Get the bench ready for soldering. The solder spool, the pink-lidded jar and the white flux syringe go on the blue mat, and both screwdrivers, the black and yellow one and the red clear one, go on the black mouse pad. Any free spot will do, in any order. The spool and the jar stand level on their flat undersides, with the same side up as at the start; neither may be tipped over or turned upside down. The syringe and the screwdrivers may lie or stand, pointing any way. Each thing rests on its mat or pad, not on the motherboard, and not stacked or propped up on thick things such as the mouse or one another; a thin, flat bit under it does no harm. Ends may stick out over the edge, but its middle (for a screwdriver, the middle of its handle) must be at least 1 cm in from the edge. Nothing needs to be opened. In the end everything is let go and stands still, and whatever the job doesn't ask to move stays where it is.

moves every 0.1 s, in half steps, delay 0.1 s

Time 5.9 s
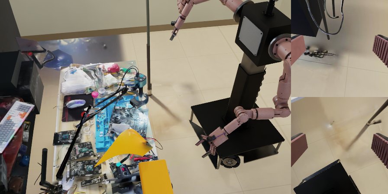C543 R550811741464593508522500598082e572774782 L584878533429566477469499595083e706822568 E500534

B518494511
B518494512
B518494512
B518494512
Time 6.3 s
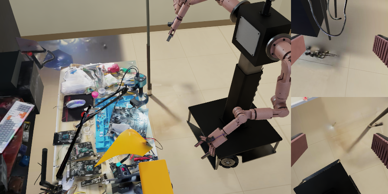C543 R544811738464593507520500598082e565774779 L582878531429566476467499594083e704822568 E500534

B518494512
B518494512
B518494512
B517494511
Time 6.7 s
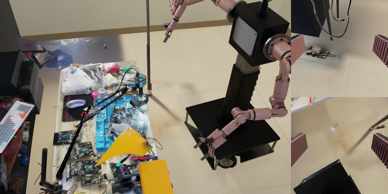C543 R538811734464593506517500598082e558774776 L581878528430566474465499594083e702822569 E500534

B517494511
B517494512
B518494512
B518494512
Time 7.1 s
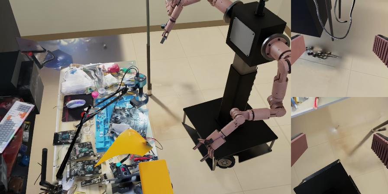C543 R533811731464593505516500599082e552774773 L580878526430566473463499593083e700822569 E500534

B518494512
B518494512
B518494512
B518494512
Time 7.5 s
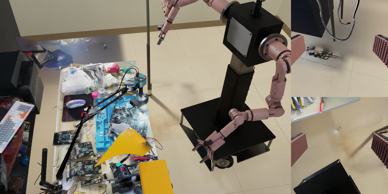C543 R526811727463593505513500599082e544774770 L578878523431566471460499592083e698822569 E500534

B518494511
B518494511
B518494512
B517494512
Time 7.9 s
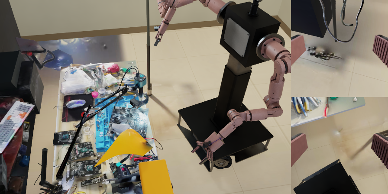C543 R521811723463593504511500599082e538774766 L577878521432566469458499591083e695822569 E500534

B517494512
B517494512
B518494511
B518494512
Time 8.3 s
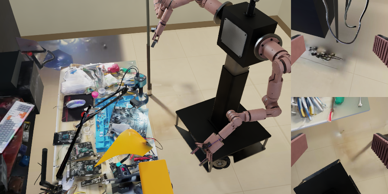C543 R516811719463593503509500600082e532774763 L576878518433566468456499590083e693822569 E500534

B518494511
B518494512
B518494512
B518494512
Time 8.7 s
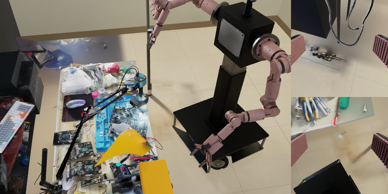C543 R510811715463593502506500600082e525774759 L575878516433566466454499589083e691822569 E500534

B518494512
B518494512
B518494512
B518494512
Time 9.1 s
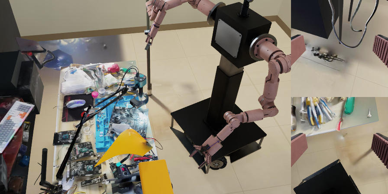C543 R504811711463593501504500600082e518774755 L574878513434566465452499588083e689822569 E500534

B518494512
B518495511
B518495511
B518495512
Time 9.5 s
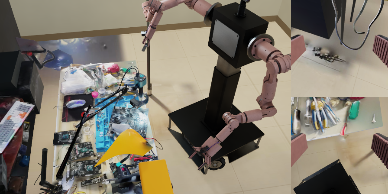C543 R498811706463593500502500600082e511774751 L573878510435566463450499587083e686822569 E500534

B518495512
B518495512
B518495512
B518495512
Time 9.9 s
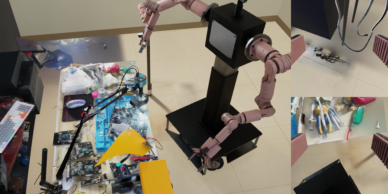C543 R493811702463593499499500600082e505774747 L572878507436566462448499585083e684822569 E500534

B518495512
B518495512
B518495511
B518495511
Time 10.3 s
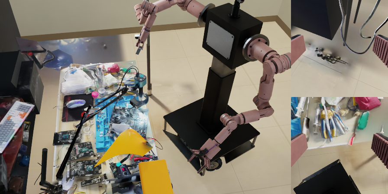C543 R488811697463593499497500600082e499774743 L572878505437566460446499584083e682822569 E500534

B518496512
B518496512
B518496512
B518495512
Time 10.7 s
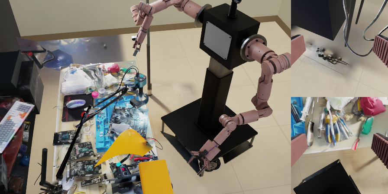C543 R483811693463593498495500600082e493774738 L571878502438566459444499583083e680822569 E500534

B518495511
B518495511
B518495512
B518495512
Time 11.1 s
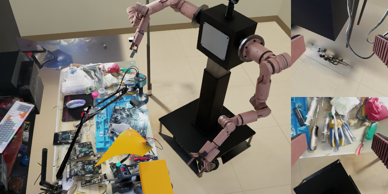C543 R478811688463593497492500600082e487774733 L570878499439566457442499582083e678822568 E500534

B518495512
B518495512
B519495511
B519495512
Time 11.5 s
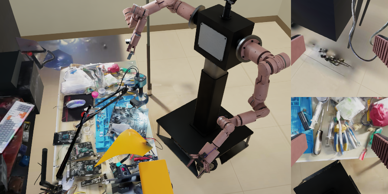C543 R473811683463593496490500600082e481774729 L570878496440566456441499580083e675822568 E500534

B519495512
B518495512
B518495512
B518496512
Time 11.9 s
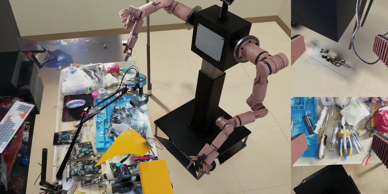C543 R468811678464593495488500599082e475774724 L569878493441566454439499579083e673822567 E500534

B518496512
B518495511
B518495512
B518495512
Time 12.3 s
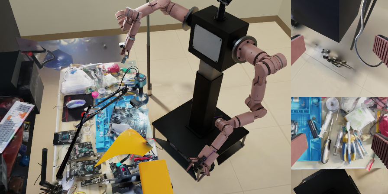C543 R464811672464593494486500599082e469774718 L569878490442566453437499578083e671822567 E500534

B519495512
B519495512
B519495511
B518495511
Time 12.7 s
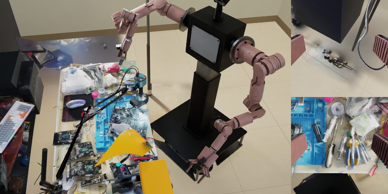C543 R460811668464593494483500599082e464774714 L569878488443566452435499576083e669822566 E500534

B518495512
B518495512
B518495512
B518495512
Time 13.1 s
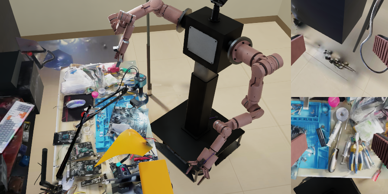C543 R455811662464593493481500598082e458774708 L568878485444566451433499575083e667822566 E500534

B518495512
B518495512
B519495512
B519495512
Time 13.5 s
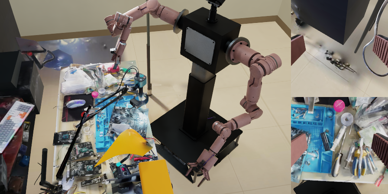C543 R450811656464593492479500598082e453774703 L568878482445566449432499573083e665822565 E500534

B514497508
B509498505
hold
hold
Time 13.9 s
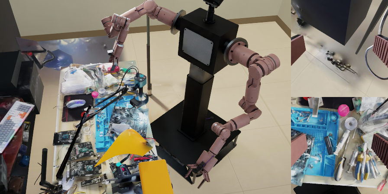C543 R447811652464593491477500597082e449774698 L568878480446566448431499572083e663822564 E500534

hold
hold
hold
R483524498500502497483
R465550497500506494483
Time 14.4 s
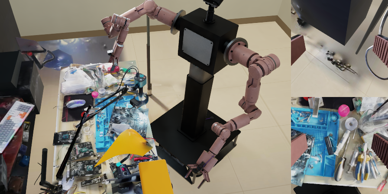C543 R447812651464593491477501597079e449774699 L568878479446566448430499572083e663822564 E500534

R445572500503510494489
R435588499503510494500e492516558
R434596500501510493500e494516552
R429596502503512491500
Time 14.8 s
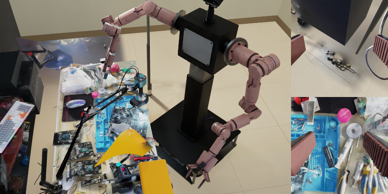C543 R436825649467594492482502598064e447778708 L568878479446566448430499572083e663822564 E500534

R432596499503512491500
R435594499503510491500
R448576500501508493500
R459560500501508496500
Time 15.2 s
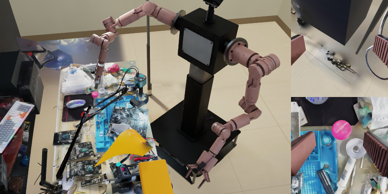C543 R419848648473596496491502600064e449783713 L568878479446566448430499572083e663822564 E500534

R480532500
R497506500
hold
hold
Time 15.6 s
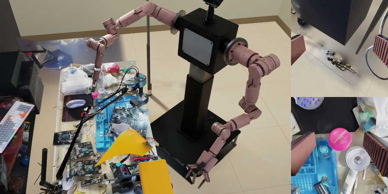C543 R415854648474597498494501600064e450785712 L568878479446566448430499572083e663822564 E500534

R503524500
R506548500
R509552503
R507546504
R504536501
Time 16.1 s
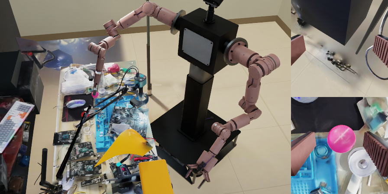C543 R416862648474597497493501600064e452789712 L568878479446566448430499572083e663822564 E500534

R501528501
R500524500
R501524501
R501514501500500497468
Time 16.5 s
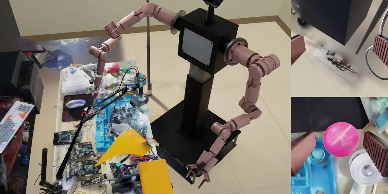C543 R416868648474597497494501600064e454791712 L568878479446566448430499572083e663822564 E500534

R501504501500500497468
R500500500500500500479
R500500500500500500488
R500500500500500500488
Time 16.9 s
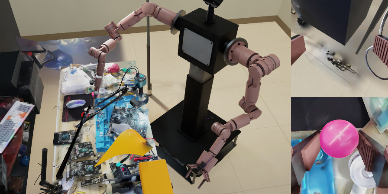C543 R416870648475597497493501600046e454791712 L568878479446566448430499572083e663822564 E500534

R500500500500500500488
R500474500
R500446500
R496436499
R496436499
R499464499
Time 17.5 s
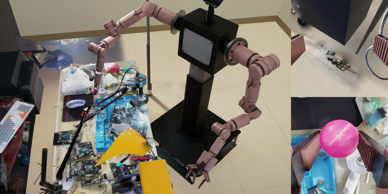C543 R417860649476597498493500600046e452788712 L568878479446566448430499572083e663822564 E500534

R499492499
hold
hold
R525500491500504500490
R552498483500506500490
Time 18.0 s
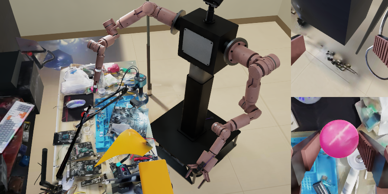C543 R417856648475597498494501600046e451787711 L568878479446566448430499572083e663822564 E500534

R579498473501508501490
R594498465501510501490
R602498459499508499490
R605498459499510499490
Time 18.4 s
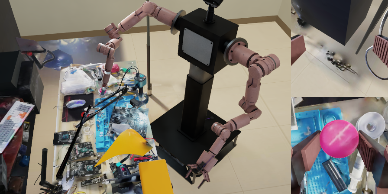C543 R435856643475597501502500600046e457791704 L568878479446566448430499572083e663822564 E500534

R607498461500510500490
R607498461500510500490
R594506465500508500490
R581512470500506500490
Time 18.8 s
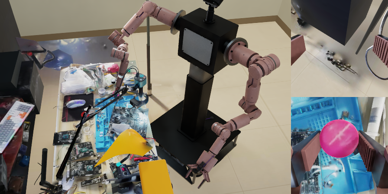C543 R457856635475597503511500599046e467795693 L568878479446566448430499572083e663822564 E500534

R546534483
R517554494
R504544501
R501530501
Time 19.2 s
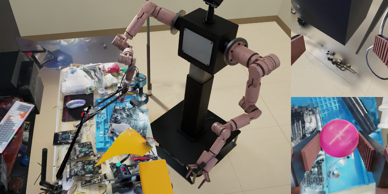C543 R465863631475597503513500599046e473798689 L568878479446566448430499572083e663822564 E500534

R499524501
R501520501
R501510501500500500514
R500504500500500500513
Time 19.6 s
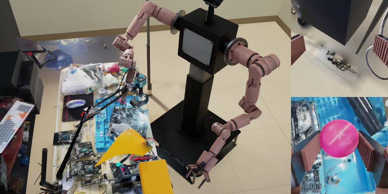C543 R465868631475597503513500599047e474800690 L568878479446566448430499572083e663822564 E500534

R500502500500500500510
hold
hold
hold
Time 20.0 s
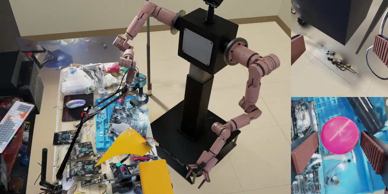C543 R465868631475597503513500599057e474800690 L568878479446566448430499572083e663822564 E500534

R500474500
R500448500
R512436517499498501490
R525430538499498501490
R542454563499496501493
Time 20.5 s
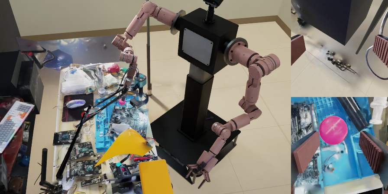C543 R468858635475597503512500599052e473799690 L568878479446566448430499572083e663822565 E500534

R557480582500494500500
R560490588500494500500
R558490581497494500500
R542512560
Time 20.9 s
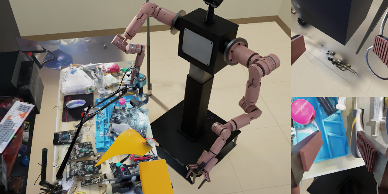C543 R480852651474597501509501600048e472802696 L568878479446566448430499572083e663822565 E500534

R526532536e496510533
R513522521e493500516
R500504506
hold
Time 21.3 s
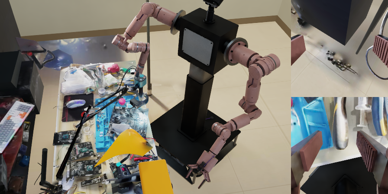C543 R485856659474597501508501600048e472805702 L568878479446566448430499572083e663822565 E500534

hold
R500522503501498499500
R500546503
R500546506503498500500
R500540506
